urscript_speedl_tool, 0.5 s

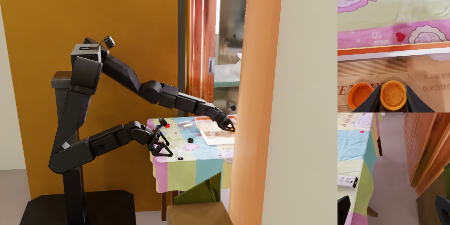R -1 689 1440, 82 56 12, 14 0 -99, 99. L 343 768 1848, 75 65 6, 6 2 -100, 29. Camera 791, 0 34 94, 100 0 0

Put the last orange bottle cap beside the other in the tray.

speedl(in_tool([0.000, 0.000, 0.000, 0.00, 0.00, 0.00]), a=5) # right
rq_move(1) # right
speedl(in_tool([0.000, -0.002, 0.001, 0.00, 0.00, 0.00]), a=5) # left
rq_move(209) # left
